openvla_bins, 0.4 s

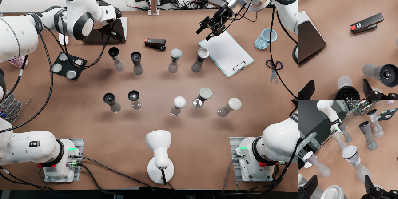R 279 -338 956, -70 67 24, -35 -62 70, 89. L -189 -333 967, 23 12 97, 81 53 -26, 89. Camera 1044, -2 -32 -95

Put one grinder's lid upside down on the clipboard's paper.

138 130 136 137 125 127 255 166 129 122 134 136 135 255
